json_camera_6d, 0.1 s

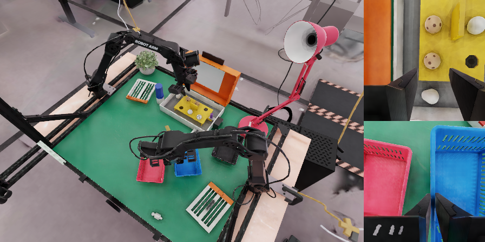R -33 160 872, 1 29 96, 99 -12 2, 5. L 22 -154 1093, 26 67 69, -57 69 -45, 36. Camera 914, 0 -55 -83
{"right": {"position": [-0.033, 0.160, 0.872], "rotation": [-0.124, -0.948, 0.293, 0.992, -0.123, 0.024], "gripper": 0.005}, "left": {"position": [0.022, -0.154, 1.093], "rotation": [0.781, 0.276, -0.560, -0.567, 0.689, -0.451], "gripper": 0.036}}

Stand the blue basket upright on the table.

{"right": {"position": [-0.037, 0.158, 0.875], "rotation": [-0.150, -0.943, 0.298, 0.988, -0.156, 0.004], "gripper": 0.000}, "left": {"position": [0.022, -0.153, 1.094], "rotation": [0.781, 0.276, -0.560, -0.567, 0.689, -0.451], "gripper": 0.036}}
